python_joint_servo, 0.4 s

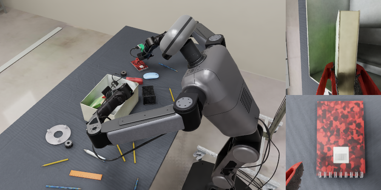R joints 21 122 -79 -47 -71 88, 509 -459 74, 41 -29 -86, -56 -83 0, 89. L joints -25 147 -51 64 82 -4, 480 81 182, 68 -25 -69, -71 1 -71, 15. Camera -111 867 1127, 31 -66 -69, -91 -42 0
right.servo_j([0.362, 2.123, -1.386, -0.813, -1.246, 1.544])
right.gripper.move(0.089)
left.servo_j([-0.428, 2.568, -0.890, 1.116, 1.425, -0.064])
left.gripper.move(0.015)

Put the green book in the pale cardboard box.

right.gripper.move(0.090)
left.servo_j([-0.481, 2.591, -1.043, 0.838, 1.310, -0.010])
left.gripper.move(0.064)
